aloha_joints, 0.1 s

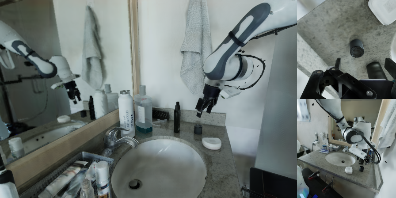R joints -39 -5 4 -145 10 154 -27, 420 -291 112, 23 -7 -97, 31 95 0, 88. Camera 262 457 382, 54 -81 -24, -84 -55 -3
[-0.687, -0.092, 0.068, -2.534, 0.175, 2.679, -0.469, 1.00]

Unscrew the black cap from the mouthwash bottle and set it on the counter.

done
